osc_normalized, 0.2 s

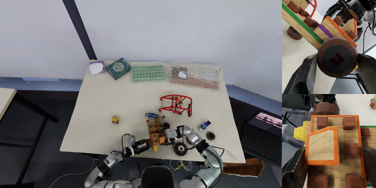R 260 -42 128, -16 85 -50, 98 20 2, 63. L 228 32 122, 39 -92 -6, -66 -33 67, 51. Camera 71 60 1021, 48 2 -88, 4 -100 0

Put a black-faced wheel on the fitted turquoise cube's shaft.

[-0.012, 0.022, 0.020, 0.037, 0.001, 0.012, -0.23, -0.002, -0.029, -0.009, -0.001, 0.005, -0.009, 0.05]
